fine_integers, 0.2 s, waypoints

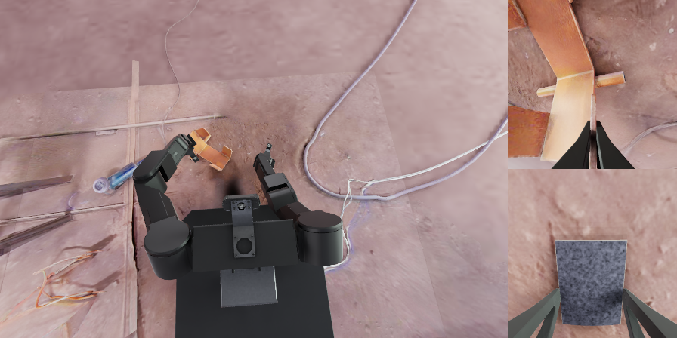R 461 -107 16, 16 -6 -99, -38 -93 -1, 60. L 547 282 123, 22 -8 -97, -54 82 -19, 5. Camera -49 -22 1425, 33 -2 -94, -7 -100 -1
46068,-10743,1617,30457,-5992,2661,6035,54723,28220,12340,-8693,28137,-2180,461

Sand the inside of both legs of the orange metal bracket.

45926,-10661,2198,30507,-5872,2578,4948,54885,28123,13319,-8761,28060,-2258,0
